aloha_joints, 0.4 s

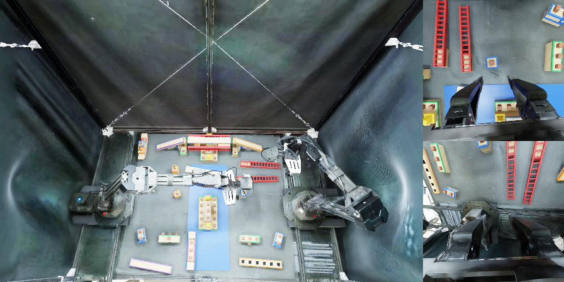R joints -60 -29 35 12 92 -57, 125 -348 204, -23 8 -97, 97 -3 -23, 46. L joints 5 34 -20 0 47 1, 53 -132 100, 3 -47 -88, -100 -6 0, 53. Camera -248 -11 1233, 45 0 -89, 1 -100 1
[0.092, 0.602, -0.349, -0.003, 0.827, 0.024, 0.79, -1.045, -0.498, 0.615, 0.203, 1.603, -0.998, 0.68]

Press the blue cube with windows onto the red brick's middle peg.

[0.096, 0.644, -0.400, 0.006, 0.805, -0.001, 0.80, -1.045, -0.498, 0.615, 0.203, 1.603, -0.998, 0.68]
